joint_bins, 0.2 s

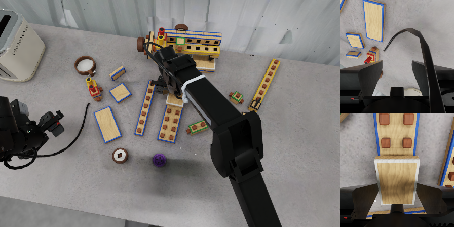R joints 31 156 135 -56 11 38, 497 2 50, 25 -4 -97, 16 99 0, 63. L joints 22 74 46 -37 10 -22, 281 333 179, 41 -1 -91, -60 75 -28, 50. Camera 134 1 757, 37 3 -93, 8 -100 0

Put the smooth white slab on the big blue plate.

128 128 127 129 128 128 62 128 128 128 128 128 128 139
